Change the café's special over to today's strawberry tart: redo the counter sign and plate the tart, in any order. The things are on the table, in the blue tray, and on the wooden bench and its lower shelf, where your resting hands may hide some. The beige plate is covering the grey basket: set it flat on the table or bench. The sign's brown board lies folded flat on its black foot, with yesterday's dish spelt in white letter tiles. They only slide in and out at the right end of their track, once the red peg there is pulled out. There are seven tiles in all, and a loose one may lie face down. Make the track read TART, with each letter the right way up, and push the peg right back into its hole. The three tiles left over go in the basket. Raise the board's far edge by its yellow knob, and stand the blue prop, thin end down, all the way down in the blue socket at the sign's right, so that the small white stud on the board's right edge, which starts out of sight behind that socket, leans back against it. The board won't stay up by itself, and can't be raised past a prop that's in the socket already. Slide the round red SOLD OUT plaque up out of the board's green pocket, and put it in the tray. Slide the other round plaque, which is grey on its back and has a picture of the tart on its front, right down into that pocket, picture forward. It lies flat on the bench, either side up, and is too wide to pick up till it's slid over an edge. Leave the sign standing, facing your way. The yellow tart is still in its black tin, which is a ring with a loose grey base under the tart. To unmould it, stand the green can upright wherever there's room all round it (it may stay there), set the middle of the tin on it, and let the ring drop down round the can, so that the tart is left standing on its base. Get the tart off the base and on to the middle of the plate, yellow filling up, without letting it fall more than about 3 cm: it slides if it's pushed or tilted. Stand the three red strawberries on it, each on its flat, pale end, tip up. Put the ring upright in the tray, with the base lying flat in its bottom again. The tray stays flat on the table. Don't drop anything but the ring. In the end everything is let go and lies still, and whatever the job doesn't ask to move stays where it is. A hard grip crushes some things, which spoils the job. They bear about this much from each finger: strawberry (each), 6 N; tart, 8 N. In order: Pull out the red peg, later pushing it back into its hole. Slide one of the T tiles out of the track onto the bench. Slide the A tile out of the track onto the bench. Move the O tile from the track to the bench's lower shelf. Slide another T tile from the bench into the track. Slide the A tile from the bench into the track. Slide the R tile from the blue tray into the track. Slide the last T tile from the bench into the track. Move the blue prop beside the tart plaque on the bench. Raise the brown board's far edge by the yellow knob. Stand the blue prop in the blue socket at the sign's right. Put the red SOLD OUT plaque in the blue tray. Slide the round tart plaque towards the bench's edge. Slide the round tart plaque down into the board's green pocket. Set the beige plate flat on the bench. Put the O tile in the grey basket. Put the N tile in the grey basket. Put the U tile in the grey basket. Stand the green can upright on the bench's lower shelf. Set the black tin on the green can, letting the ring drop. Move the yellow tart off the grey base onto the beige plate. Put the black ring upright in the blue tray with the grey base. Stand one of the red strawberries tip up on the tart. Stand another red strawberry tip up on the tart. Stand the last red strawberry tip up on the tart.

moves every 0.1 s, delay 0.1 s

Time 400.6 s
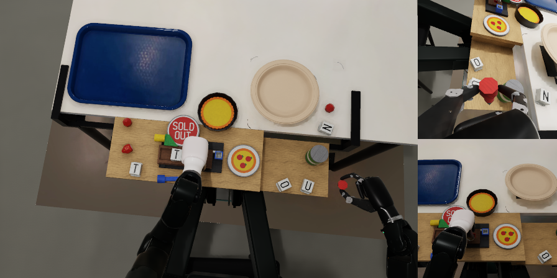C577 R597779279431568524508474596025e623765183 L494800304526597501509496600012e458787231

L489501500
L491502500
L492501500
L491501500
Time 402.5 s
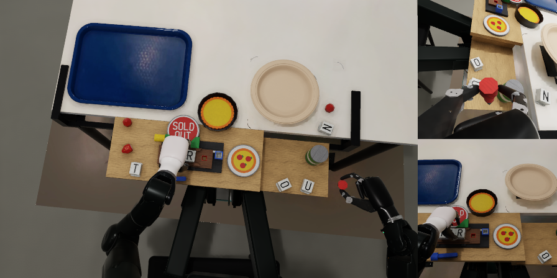C577 R597779279431568524508474596025e623765183 L478791302533594499512496599052e432781237

L460500492500500497500
L458501493500501497500
L459502493500500498500
L458504493500499498500
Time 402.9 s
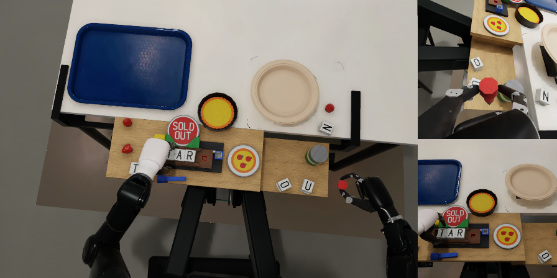C577 R597779279431568524508474596025e623765183 L466789299539592499514495599055e419779230

L459505492499500497500
L459507492499499497500
L461508493499499498500
L467509492499500498500e473486478
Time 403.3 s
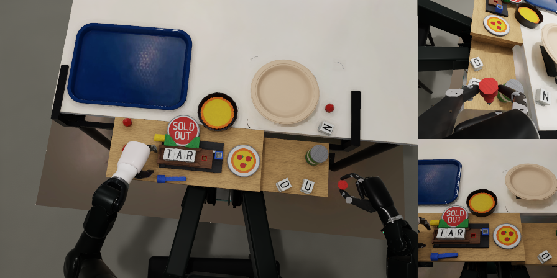C577 R597779279431568524508474596026e623765183 L452790297544590498516494599055e408776221

L471508494499500498500e477486481
L475507495
L481506496499500499500
L490503497
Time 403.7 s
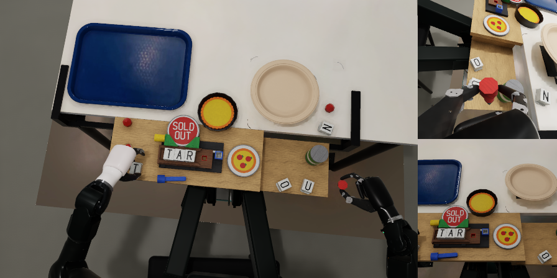C577 R597779279431568524508474596026e623765183 L442793295547588497517494598055e401772214

L491504498
L493505499500500499500
L493506499
L493506498500500498500
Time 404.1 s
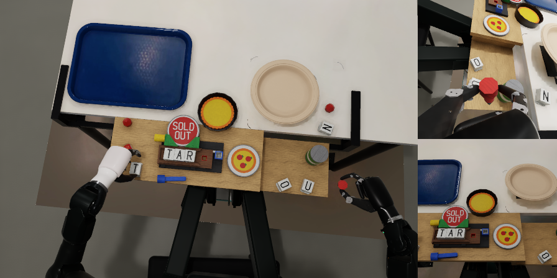C577 R597779279431568524508474596026e623765183 L439794295548588497517494598056e399771212

L494505498
L493506498499500499500e491492495
L495504499e491491497
L496503499
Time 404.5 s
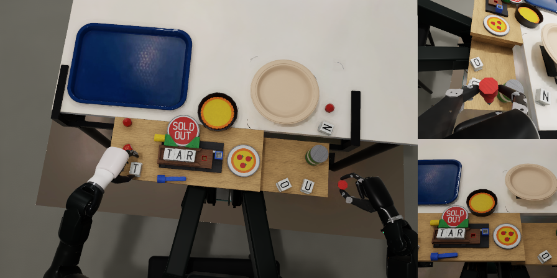C577 R597779279431568524508474596026e623765183 L437795294550587497517493598056e398770211

L499502499
hold
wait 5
L500507499
L500512499500500499500
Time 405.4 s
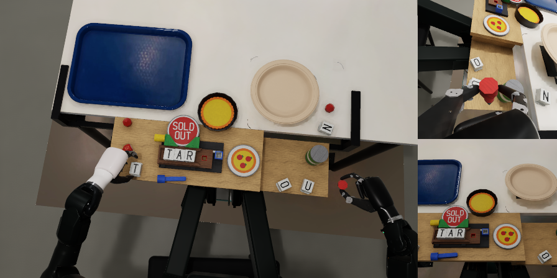C577 R597779279431568524508474596026e623765183 L437796294549587497517494598056e396769210

L500514498
L501513498
L502510499e496496498
L502509499e494494499
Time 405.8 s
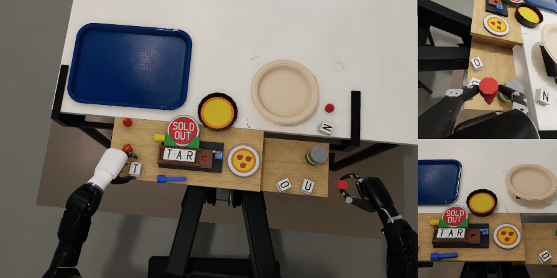C577 R597779279431568524508474596026e623765183 L437800294550586497517494598056e397769209

L500510498
L498507500
L500504501
L500501504
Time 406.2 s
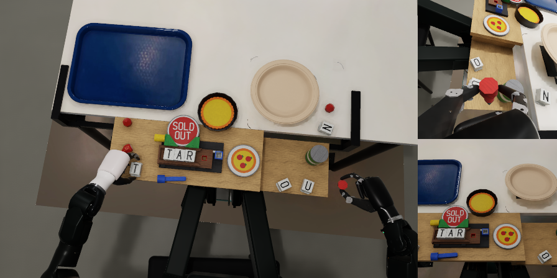C577 R597779279431568524508474596026e623765183 L437803293550586496517494598056e396768209

L501500504501501500464e496495503
L501499502501501500464e495495502
L500498501501501501485
L500498502501500500492
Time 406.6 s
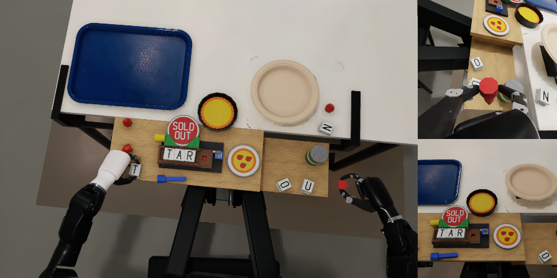C577 R597779279431568524508474596026e623765183 L437804293550586496518494598036e395768209

L500499502501500500492
L500499502500500500492
hold
hold
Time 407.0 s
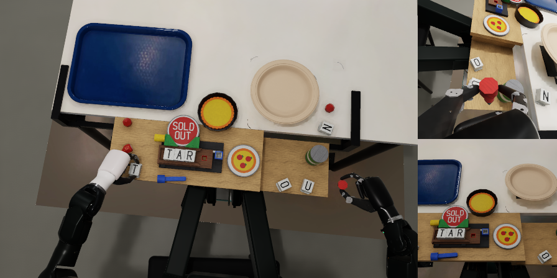C577 R597779279431568524508474596026e623765183 L437804294551586496518494598036e395767209

hold
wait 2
L502488500
L505477501500499500490
L517474504
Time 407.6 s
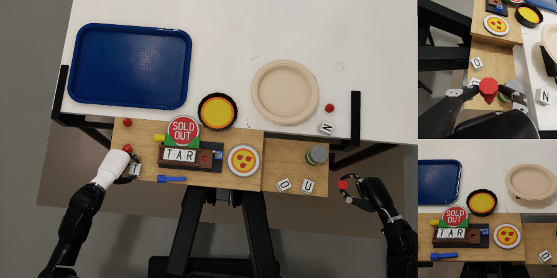C577 R597779279431568524508474596026e623765183 L438802294551586496517495598036e395767210

L528477507502499500490
L535480507
L526488504
L527490505501500500490
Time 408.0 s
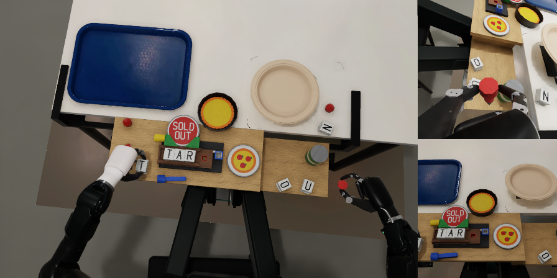C577 R597779279431568524508474596026e623765183 L446794296550586498515494599036e397768215

L531491505
L543487506501500499490
L531490505e529519515
L531491505e534521514
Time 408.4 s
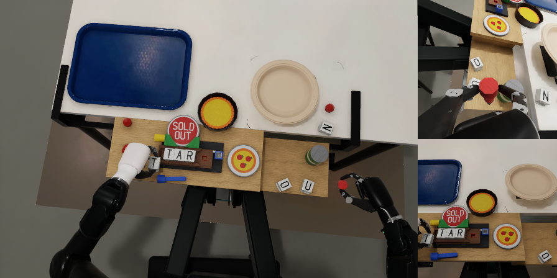C577 R597779279431568524508474596026e623765183 L456791297549587498513495599036e403772222

L536493505
L544491506501500497490
L533493504
L533495504e537514512
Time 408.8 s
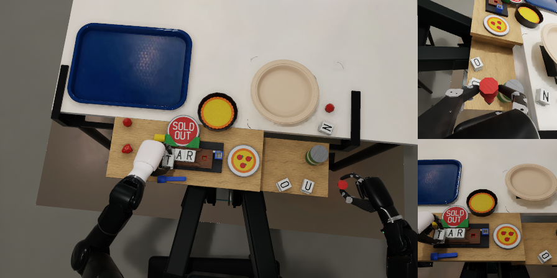C577 R597779279431568524508474596026e623765183 L468789299550587499513494599036e415778228

L535498505500499500490e545516512
L545497505
L533496503
L530501504500500498490e537510503
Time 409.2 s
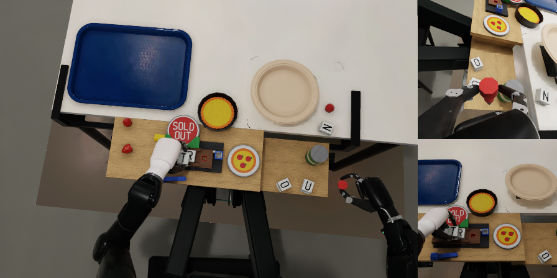C577 R597779279431568524508474596026e623765183 L482788301550586499513493599036e430783232

L529506505e542512499
L535507502
L529505501500500499490
L519503501e528506496
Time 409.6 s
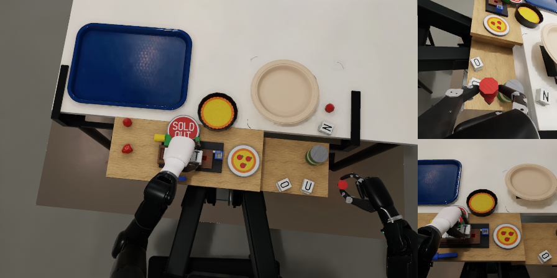C577 R597779279431568524508474596026e623765183 L490791302549587500510494599036e442786233

L514506500e525506492
L510508500
L506511499
L503510499
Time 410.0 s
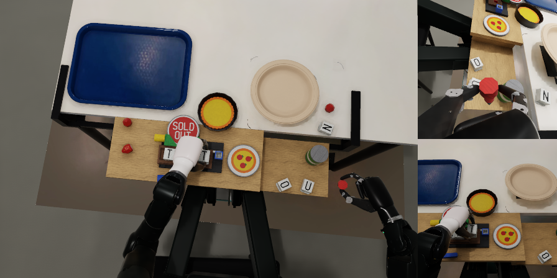C577 R597779279431568524508474596026e623765183 L495792303550587500511493599036e448787232

L503509499499499500490e513504491
L504509499e515504491
L505508499
L503507499
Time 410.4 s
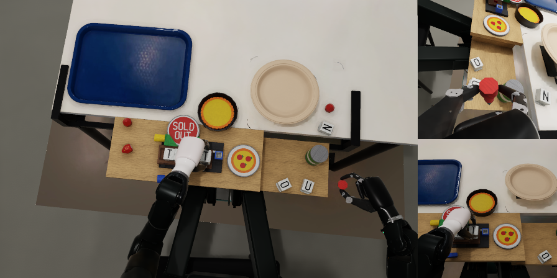C577 R597779279431568524508474596026e623765183 L496795303550587500511494599036e451788230

L500504499
L500503499
hold
hold
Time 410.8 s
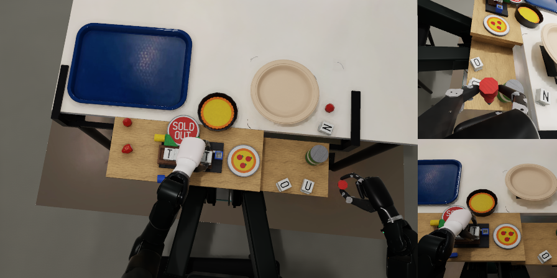C577 R597779279431568524508474596026e623765183 L496796303550587500510494599036e452788229

hold
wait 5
L500503501501499500490
L501506501501498499490
L501508499
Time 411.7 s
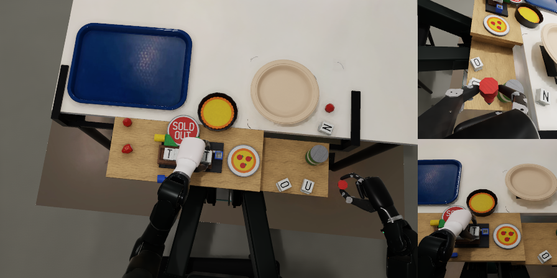C577 R597779279431568524508474596026e623765183 L496797304550586502509492599036e452789228

L500508498
L500505499
L501502499e505501497
L497500500e503501498
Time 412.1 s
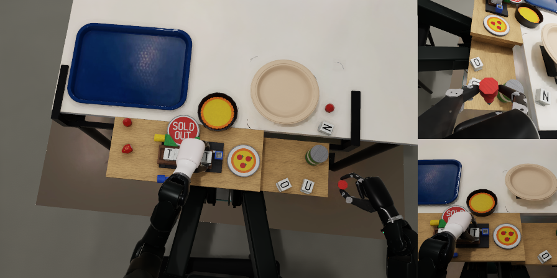C577 R597779279431568524508474596026e623765183 L496799303551586502508493599036e453789226

L494499500
L494499500
L495500500
L494499500
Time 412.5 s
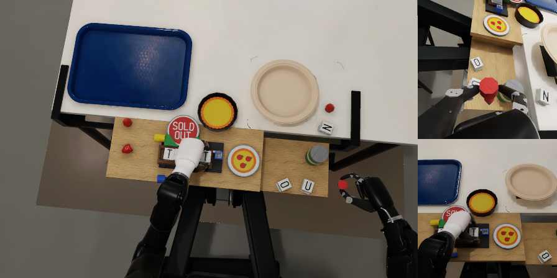C577 R597779279431568524508474596026e623765183 L496799304551586502508493599036e453789226

L494500500
L493500500
L491500500
L493499500
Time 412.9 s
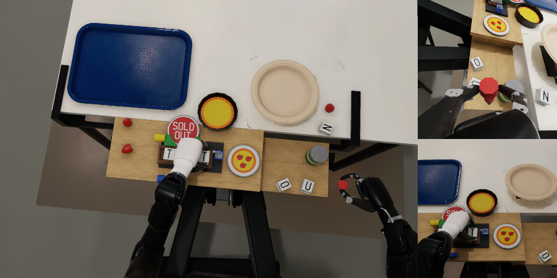C577 R597779279431568524508474596026e623765183 L494799304551586502508493599036e452789226

L495499501
L497498501
L497498501
L497498501
L497498501
L498498501
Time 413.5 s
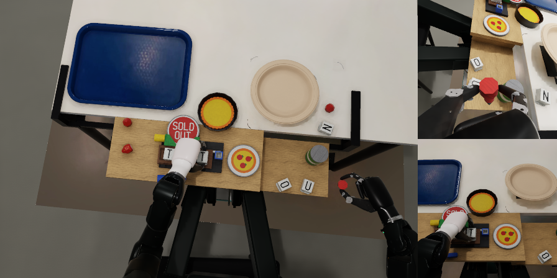C577 R597779279431568524508474596026e623765183 L493800303551586501509493599036e451789226

hold
hold
hold
hold
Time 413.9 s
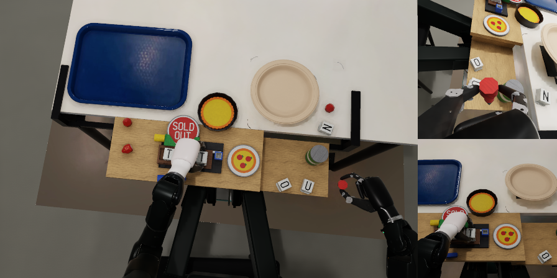C577 R597779279431568524508474596026e623765183 L493800303551586501509494599036e451789226

hold
L500500500500499500517
L500501500500499500517
L500500500501500500512
L502501499
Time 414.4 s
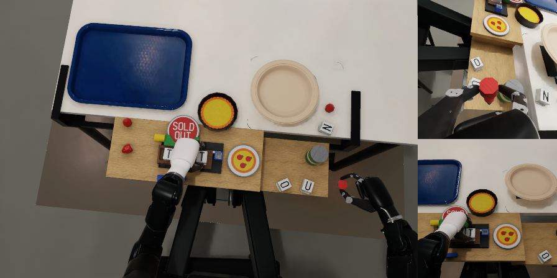C577 R597779279431568524508474596026e623765183 L492799303551586502508493599041e451789226

L502501500
hold
hold
L501492499
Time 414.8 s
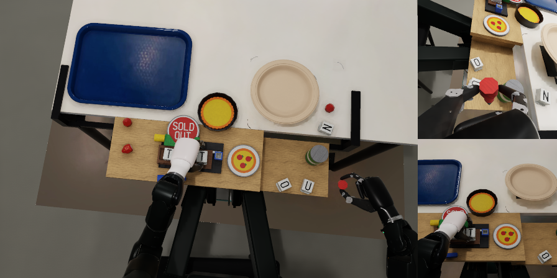C577 R597779279431568524508474596026e623765183 L492799304551586502508492599042e451789226

L502484499
L505488499499500503500
L507495502500501506500
L510499501500501507500
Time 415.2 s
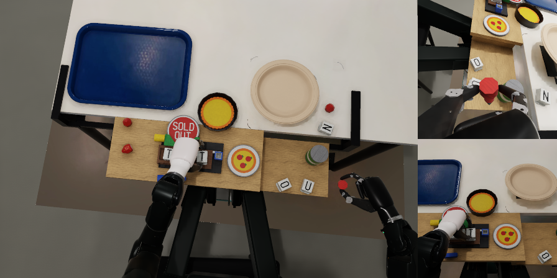C577 R597779279431568524508474596026e623765183 L492796303548588503508493599042e452789228

L512499501499501508500
L512500501499501508500
L513499502500501508500
L512499501499500508500
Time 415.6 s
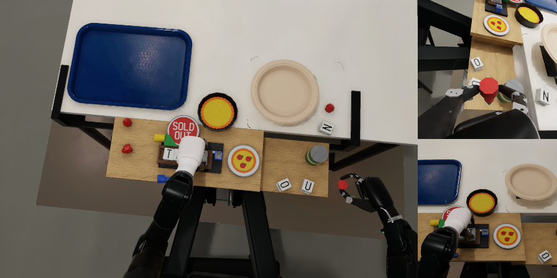C577 R597779279431568524508474596026e623765183 L495796304536593503509494599042e456787231

L512499501499500508500
L512498501499501507500
L512499500499502506500
L507504500500501504468e513499499
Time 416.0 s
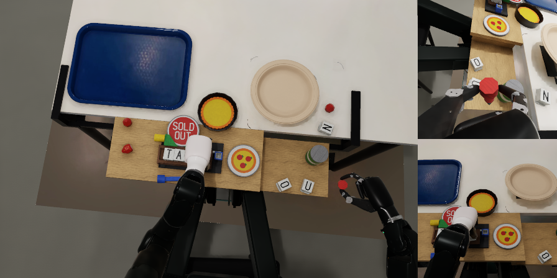C577 R597779279431568524508474596026e623765183 L497797305527596502509495599042e459786233

L503509500500500501468e509502493
L502512498499500499486
L500514497
L500509498
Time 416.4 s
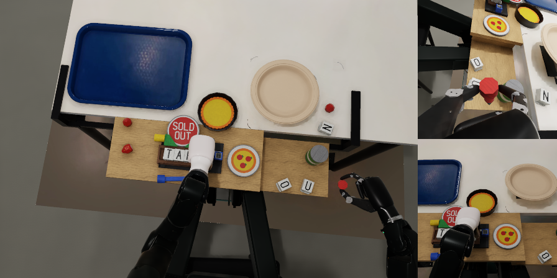C577 R597779279431568524508474596026e623765183 L499799305526597502509495599012e462786233

L500504498
L495501499
L490500500
L486501500
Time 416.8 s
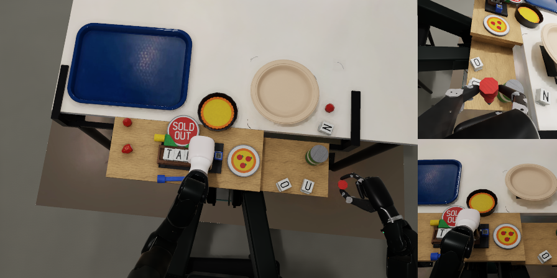C577 R597779279431568524508474596026e623765183 L498800305526596501510496599012e461787232

L484501501
L483502500
L483502500
L483502501
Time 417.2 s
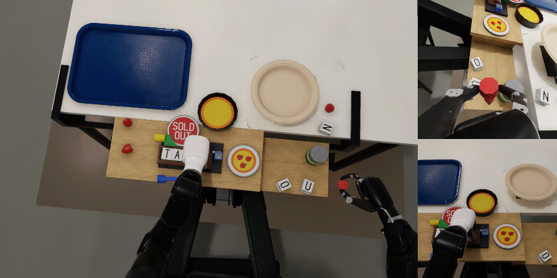C577 R597779279431568524508474596026e623765183 L494800305527596502510496599012e458787232

L483502501
L482502501
L479502502
L478502502
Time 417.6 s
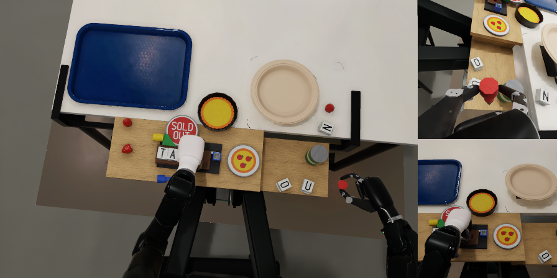C577 R597779279431568524508474596026e623765183 L490800305528596501511496599012e454787232

L478502502
L483502502
L484502502
L486501501
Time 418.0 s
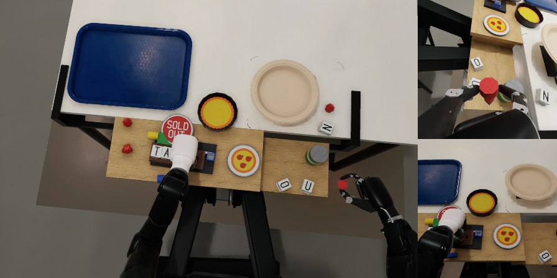C577 R597779279431568524508474596026e623765183 L486800306528596501511496599012e450787232

L484502501
L487502501
L487502501
L487501501
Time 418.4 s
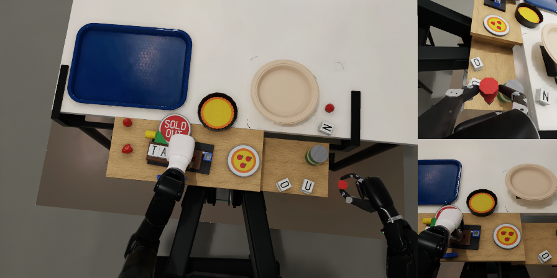C577 R597779279431568524508474596026e623765183 L483800306527596501511496599012e448787231

L485502502
L486502502
L489502501
L492501501e492498502
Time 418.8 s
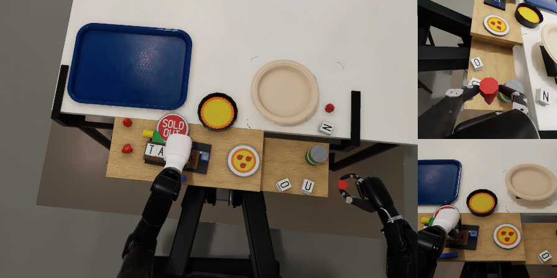C577 R597779279431568524508474596026e623765183 L481800306527596501511496599012e447787231

L493501500e493498502
L493501501
L495501501
L496501501
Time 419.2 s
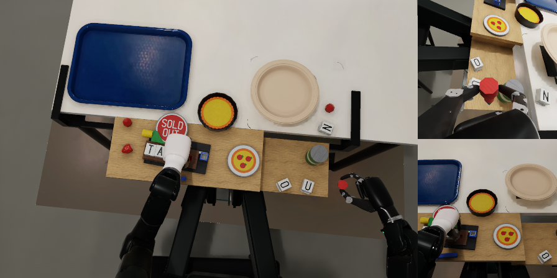C577 R597779279431568524508474596026e623765183 L480800306527596501511495599012e445787232

L496501501
L496500501
L498500501
hold
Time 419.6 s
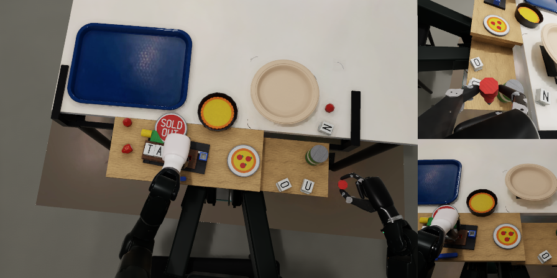C577 R597779279431568524508474596026e623765183 L480800306526596502511495599012e445787232

hold
hold
L502490500
L503479499
L495473491499500493533
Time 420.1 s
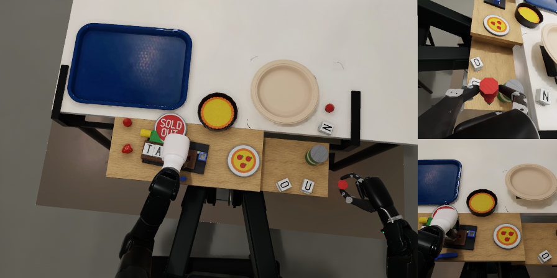C577 R597779279431568524508474596026e623765183 L479799306525597500510497599012e443786232

L487471484499501486533
L476484477498502486518e448493487
L468497473497503489505e455498472
L476504473497502489500
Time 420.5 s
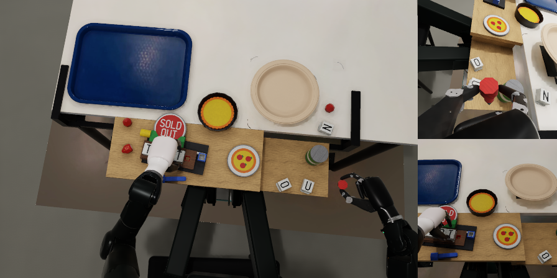C577 R597779279431568524508474596026e623765183 L472790300542591497509499600039e430783232

L478508475497501490500
L480509478497501491500
L483511480497501492500e473496471
L487509483497502493500e475494475
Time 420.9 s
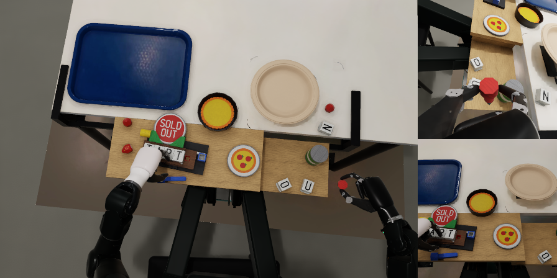C577 R597779279431568524508474596026e623765183 L464792293554584494510500599039e421783221

L488509485497502495500
L496505490498501497500
L501506492499501497500
L503506493499502496500e493498490
